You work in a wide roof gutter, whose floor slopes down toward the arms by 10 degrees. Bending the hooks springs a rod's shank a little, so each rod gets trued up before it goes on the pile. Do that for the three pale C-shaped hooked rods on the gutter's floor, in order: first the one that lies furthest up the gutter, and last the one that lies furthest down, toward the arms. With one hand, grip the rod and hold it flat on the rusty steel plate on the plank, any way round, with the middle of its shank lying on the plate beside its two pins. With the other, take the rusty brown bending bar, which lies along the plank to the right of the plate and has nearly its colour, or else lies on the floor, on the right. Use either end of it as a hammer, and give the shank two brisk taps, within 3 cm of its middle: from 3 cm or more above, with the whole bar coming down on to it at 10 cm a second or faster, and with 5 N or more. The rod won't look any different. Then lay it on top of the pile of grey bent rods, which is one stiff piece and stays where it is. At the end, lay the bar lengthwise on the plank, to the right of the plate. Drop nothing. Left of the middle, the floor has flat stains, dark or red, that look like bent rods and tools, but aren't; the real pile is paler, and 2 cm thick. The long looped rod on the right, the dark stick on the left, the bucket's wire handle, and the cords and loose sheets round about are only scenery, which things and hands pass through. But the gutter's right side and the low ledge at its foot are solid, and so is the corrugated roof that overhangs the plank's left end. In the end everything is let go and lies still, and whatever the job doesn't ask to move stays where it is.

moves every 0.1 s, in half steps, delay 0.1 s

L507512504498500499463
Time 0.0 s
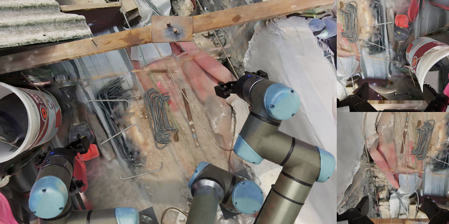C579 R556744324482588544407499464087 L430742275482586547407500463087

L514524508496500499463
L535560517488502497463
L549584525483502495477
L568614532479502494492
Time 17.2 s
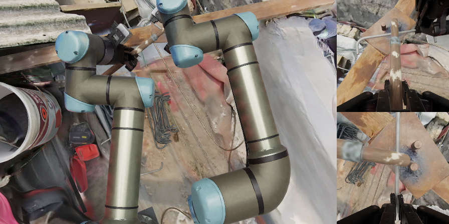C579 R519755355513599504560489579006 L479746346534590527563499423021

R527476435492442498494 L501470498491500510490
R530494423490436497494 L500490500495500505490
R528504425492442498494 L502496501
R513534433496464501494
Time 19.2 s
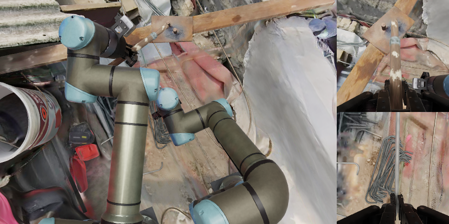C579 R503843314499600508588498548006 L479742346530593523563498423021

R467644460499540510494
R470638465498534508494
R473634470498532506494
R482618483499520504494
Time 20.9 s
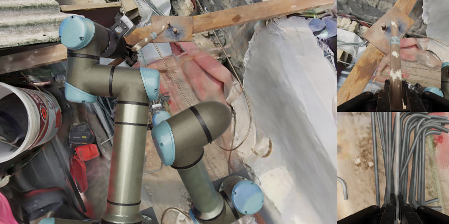C579 R495890308493599508598505521005 L479742346530593523563498423021

R501486498500500500518
R503470497498500499510
R503434495500498500526
R502410492501496498526
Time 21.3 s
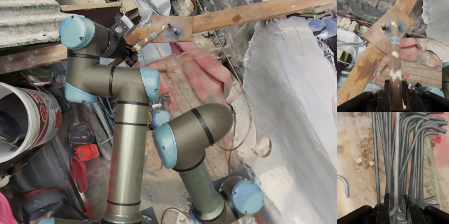C579 R496885307494600507598505522024 L479742346530593523563498423021

R491414494502480499526
R481436495505468497515
R466470495507446498500
R455484497507434496500
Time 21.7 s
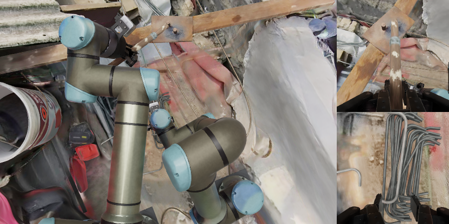C579 R493873306494599509592503538049 L479742346530593523563498423021

R449498497508422494500
R450500495508422492500
R450500495508420492500
R449500497508420492500
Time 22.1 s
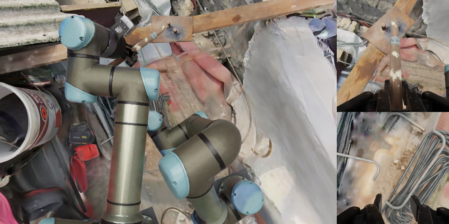C579 R484872306493599510563496577049 L479742346530593523563498423021

R447500496508420492500
R448500495509422490500
R448500495509422490500
R450500495509422490500
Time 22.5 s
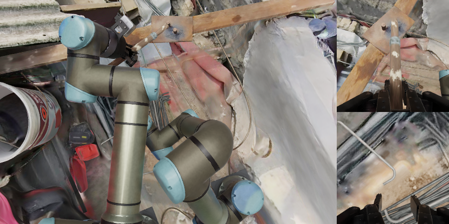C579 R475872305493599512518489598049 L479742346530593523563498423021

R449500497509422490500
R449500497509422490500
R452500496509428490500
R456502495508434492500
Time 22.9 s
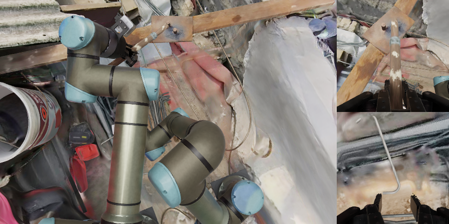C579 R466872305493599514470484594049 L479742346530593523563498423021

R468500496506452493500
R480500499503468495500
R492500500501486498500
hold
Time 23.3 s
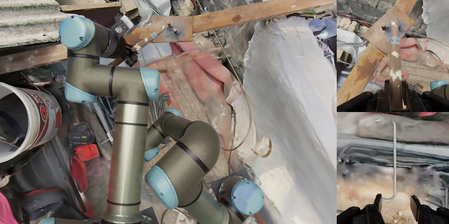C579 R461872304492599515448483584049 L479742346530593523563498423021

hold
hold
hold
R499516502
R498532506
